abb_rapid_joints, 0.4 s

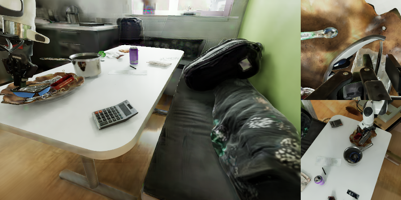R joints 0 17 28 -141 -2 140 2, 330 216 75, -32 -5 -95, -46 88 11, 22. Camera 266 -512 321, 66 56 -50, 66 -75 3
MoveAbsJ [0.1,16.5,28.3,-141.1,-2.5,139.9,1.8], vmax, fine, tool0;
g_MoveTo 22.5;

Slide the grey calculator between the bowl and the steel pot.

MoveAbsJ [0.0,15.9,28.4,-141.3,-2.3,138.9,1.6], vmax, fine, tool0;
g_MoveTo 21.9;
